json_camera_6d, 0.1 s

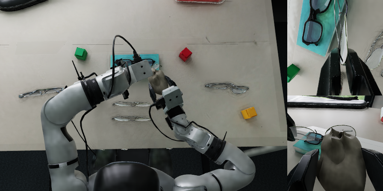R 48 -42 766, -43 -82 38, 90 -43 9, 54. L -52 -55 777, 11 -10 99, 38 92 5, 7. Camera 861, 1 -18 -98
{"right": {"position": [0.048, -0.042, 0.766], "rotation": [-0.092, -0.379, -0.921, 0.898, -0.432, 0.088], "gripper": 0.054}, "left": {"position": [-0.052, -0.055, 0.777], "rotation": [0.920, -0.367, -0.134, 0.377, 0.925, 0.051], "gripper": 0.007}}

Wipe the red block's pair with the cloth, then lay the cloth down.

{"right": {"position": [0.048, -0.043, 0.767], "rotation": [-0.090, -0.384, -0.919, 0.902, -0.422, 0.088], "gripper": 0.043}, "left": {"position": [-0.052, -0.055, 0.777], "rotation": [0.920, -0.367, -0.134, 0.377, 0.925, 0.052], "gripper": 0.000}}
